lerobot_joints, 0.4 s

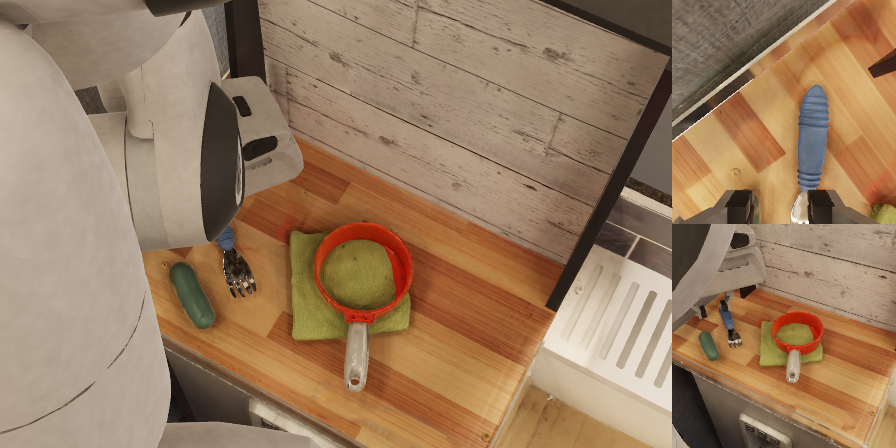R joints 31 15 -1 -164 -6 175 27, 283 166 52, -5 -5 -100, 81 -59 -1, 30. Camera -13 -144 875, 39 22 -90, 49 -87 0
{"j1.pos": 31.0, "j2.pos": 14.8, "j3.pos": -1.4, "j4.pos": -163.5, "j5.pos": -5.8, "j6.pos": 174.7, "j7.pos": 26.6, "grip.pos": 38}

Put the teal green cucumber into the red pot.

{"j1.pos": 27.5, "j2.pos": 9.4, "j3.pos": 4.4, "j4.pos": -171.1, "j5.pos": -1.8, "j6.pos": 172.3, "j7.pos": 21.3, "grip.pos": 55}
